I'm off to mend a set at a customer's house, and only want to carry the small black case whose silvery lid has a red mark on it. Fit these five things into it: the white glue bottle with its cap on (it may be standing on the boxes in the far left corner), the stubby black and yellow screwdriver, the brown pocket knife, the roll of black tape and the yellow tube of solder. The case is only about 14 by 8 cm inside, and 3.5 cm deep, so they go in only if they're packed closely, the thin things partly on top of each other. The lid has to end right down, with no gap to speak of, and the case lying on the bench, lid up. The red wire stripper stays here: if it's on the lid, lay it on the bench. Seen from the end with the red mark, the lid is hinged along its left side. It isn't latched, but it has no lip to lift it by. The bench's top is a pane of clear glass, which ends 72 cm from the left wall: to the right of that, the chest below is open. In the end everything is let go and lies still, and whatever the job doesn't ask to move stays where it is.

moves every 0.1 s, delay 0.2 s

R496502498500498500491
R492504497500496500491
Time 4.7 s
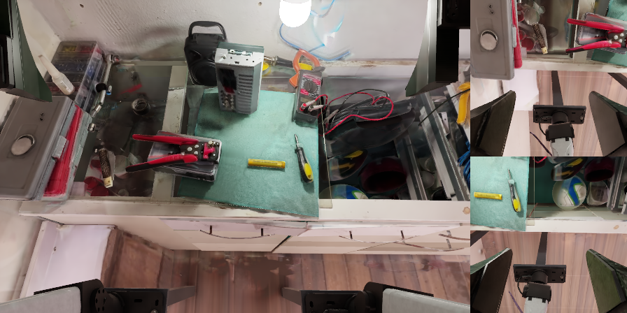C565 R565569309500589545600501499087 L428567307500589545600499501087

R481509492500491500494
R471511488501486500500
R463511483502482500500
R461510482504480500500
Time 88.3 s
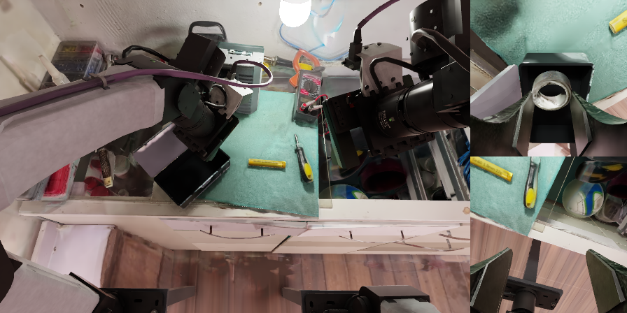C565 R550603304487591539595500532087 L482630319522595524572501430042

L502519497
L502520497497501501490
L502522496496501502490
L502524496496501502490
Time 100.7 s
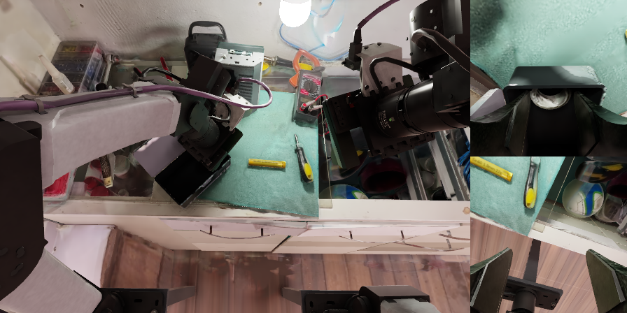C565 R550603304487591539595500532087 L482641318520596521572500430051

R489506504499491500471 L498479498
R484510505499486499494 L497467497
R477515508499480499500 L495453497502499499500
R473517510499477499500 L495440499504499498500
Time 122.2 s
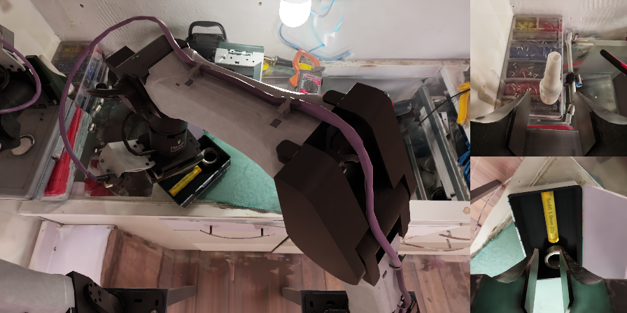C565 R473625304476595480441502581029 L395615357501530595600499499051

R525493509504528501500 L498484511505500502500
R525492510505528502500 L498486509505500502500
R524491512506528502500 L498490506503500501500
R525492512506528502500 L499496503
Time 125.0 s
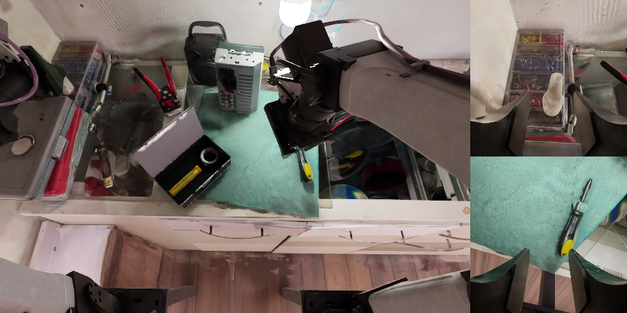C565 R528627316489597523594503533046 L394610360500526597600500500051

R513498505506510498500
R512500505506508498500
R513501505506509498500
R513501505506508498500
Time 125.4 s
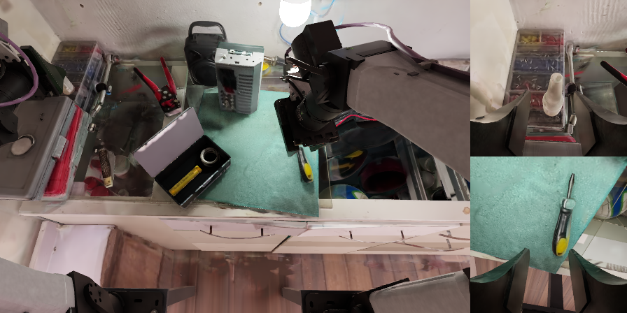C565 R532627316492597524598503522046 L394610360500526597600500500051

R511501505507506498500
R509502505507505497500
R507501505506504497500
R507498505506503497500
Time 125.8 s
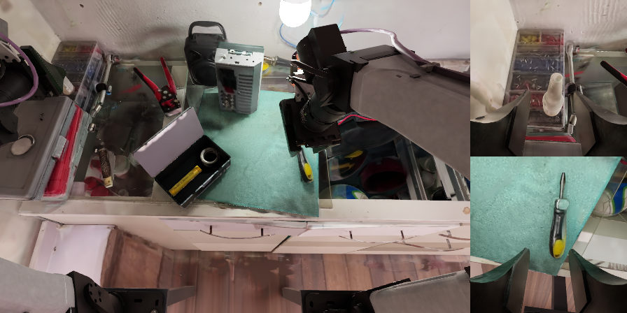C565 R533629317493597524599503516046 L394610360500526597600500500051

R506497505506502498500
R506497505506501498500
R506497504506501498500
R506497504506501498500
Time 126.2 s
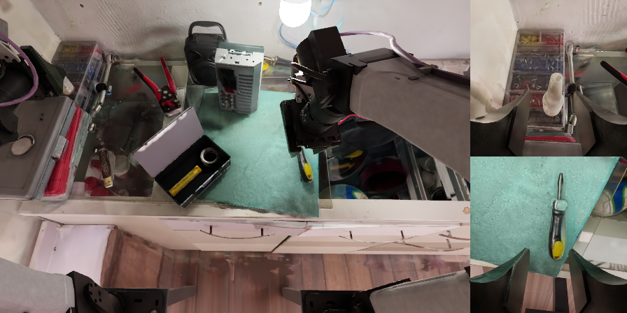C565 R534630317494597525599503515046 L394610360500526597600500500051

R506497503505501498500
R504496504504501498500
R502497503
hold
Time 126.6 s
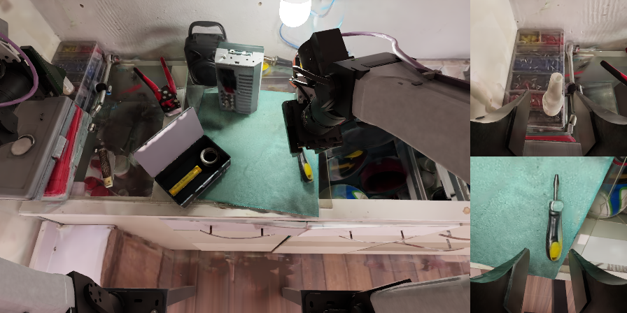C565 R535629317495596528599501514046 L394611360500526597600500500051

hold
hold
hold
L500500500501500500460
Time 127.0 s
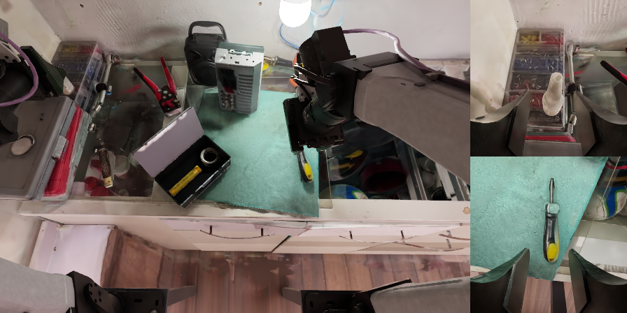C565 R535629318497595530599499513046 L394611360500526597600500500051

L500500500501500500460
L500500500500500500473
L500500500500500500491
L500500500500500500491
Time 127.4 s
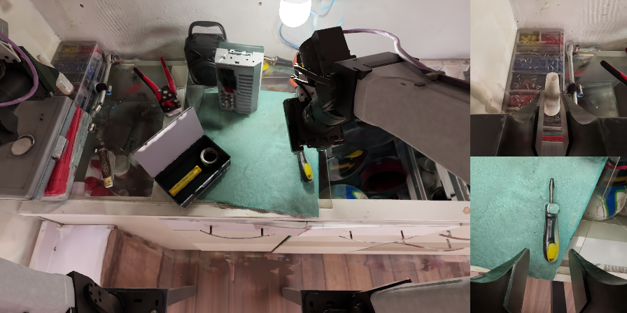C565 R535629318497595530599499513046 L394611360500526597600500500018

L500500500501500500491
L501496500
L502492500
L507482499
L511472499500500501490
L524465498498501501490
L533458497497502502490
L539462495496504504490
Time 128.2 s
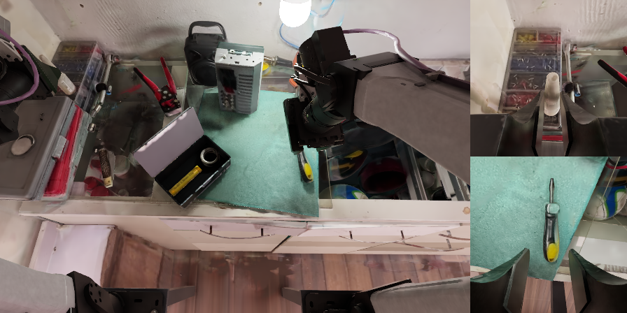C565 R535629318497595530599499513046 L397610360502528596600499499018

L541473492493504505490
L536486490492503505490
L535493482489504506490
L532493476487506508490
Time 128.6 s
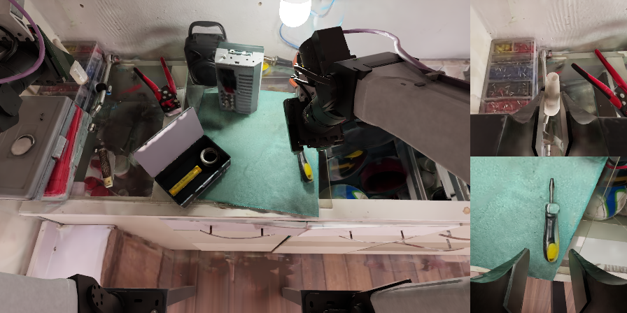C565 R535629318497595530599499513046 L412602360509534594600500491018

L522488478490505508490
L517486471489507509490
L514488463486509509490
L509491467489507508490
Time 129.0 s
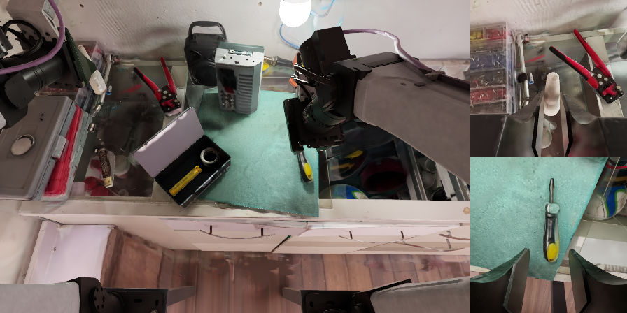C565 R535629318497595530599499513046 L421603355513545588599502485018

L511491462487509508490
L513493457485512508490
L511492463488510507490
L513491458487512507490
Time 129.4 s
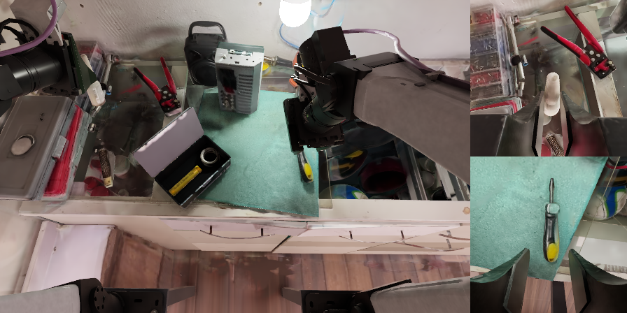C565 R535629318497595530599499513046 L424602347516557581597505477018

L515493453485514508490
L513493460487512506490
L515493456486513506490
L516495451484514507490
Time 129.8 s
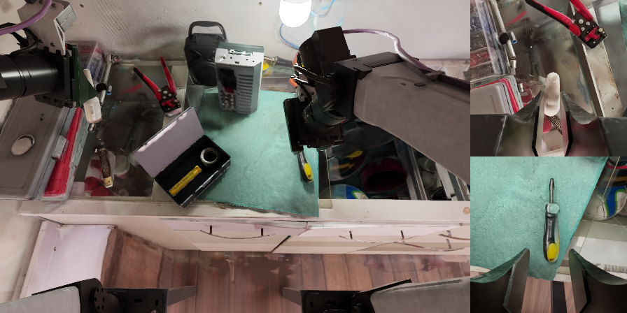C565 R535629318497595530599499513046 L427602337520569570594506468018

L514495458487512506490
L515496455485513507490
L516498451484513508490
L513498457486511507490
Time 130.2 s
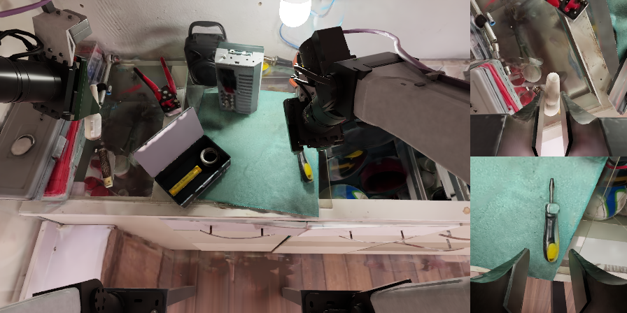C565 R535629318497595530599499513046 L431602328524578557590505456018

L515500453485511507490
L516501451484511507490
L514499456486510507490
L516500453485511507490
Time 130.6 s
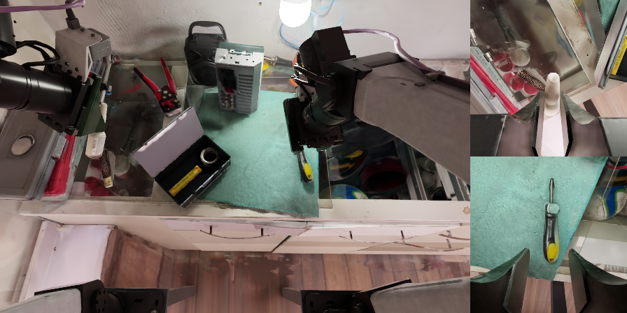C565 R535629318497595530599499513046 L436603318525587543584502446018

L515501450483511508490
L513500455485510507490
L517503456484511507490
L520505457483511507490
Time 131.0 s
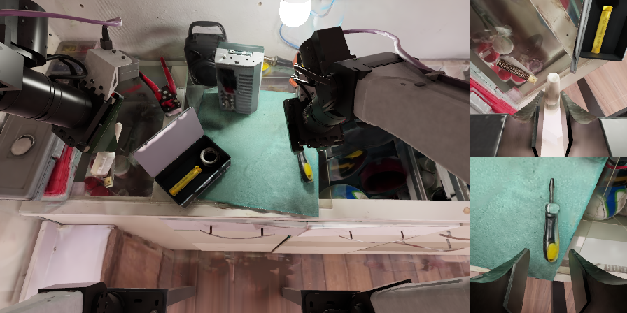C565 R535629318497595530599499513046 L443605309524593528578499437018

L529509467482510507490
L533513476482507507490
L524512484484503506490
L522510493488500506490
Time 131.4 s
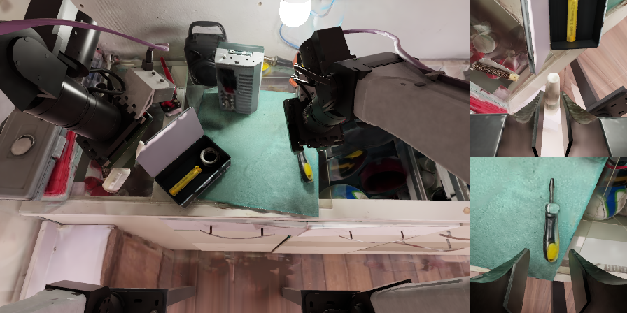C565 R535629318497595530599499513046 L453608302523596514568494427018

L523507500490499505490
L528508505490500505490
L520506501491500504490
L518507501492500505490
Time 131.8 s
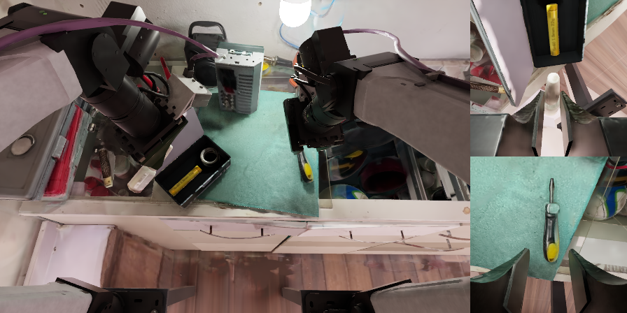C565 R535629318497595530599499513046 L464612304520598503564490424018

L517506501493499505490
L520507503493500505490
L513507498492500504490
L507507495493499504490
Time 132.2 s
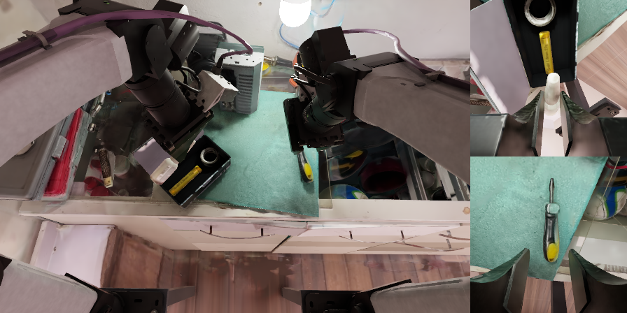C565 R535629318497595530599499513046 L473615309518598498563487423018

L504506493494499504490
L504507492494500504490
L504507493495500503490
L501507493496499503490
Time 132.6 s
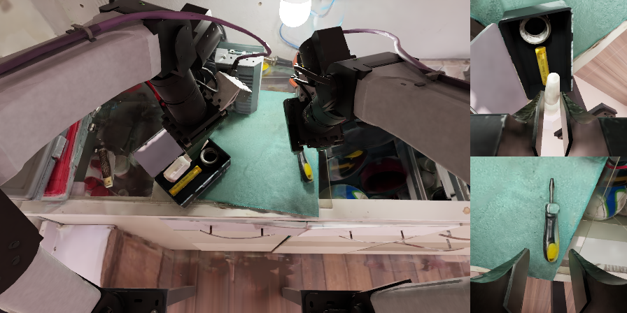C565 R535629318497595530599499513046 L477619311517598495562485423018

L498506492496499503490
L497507490496499503490
L495507488496499503490
L494508486495499503490
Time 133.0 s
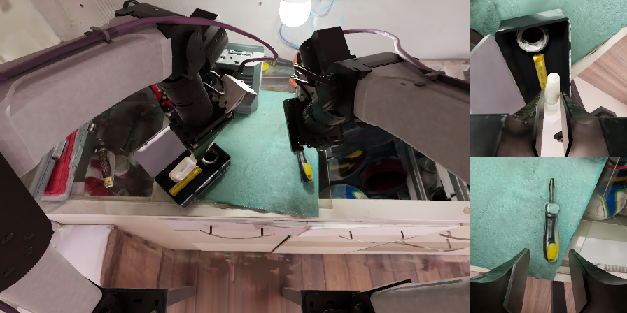C565 R535629318497595530599499513046 L479621312517598495562485423018

L493509484494500504490
L493508483494500504490
L493506484494500504490
L492506484494499504490
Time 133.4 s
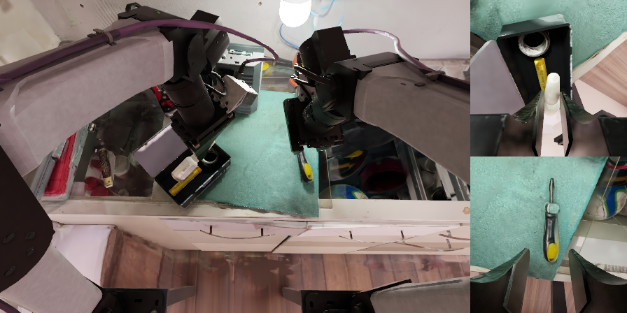C565 R535629318497595530599499513046 L480622312517598496562486423018

L492505484494499504490
L491505484494499504490
L492503486495500504490
L494500489496500503490
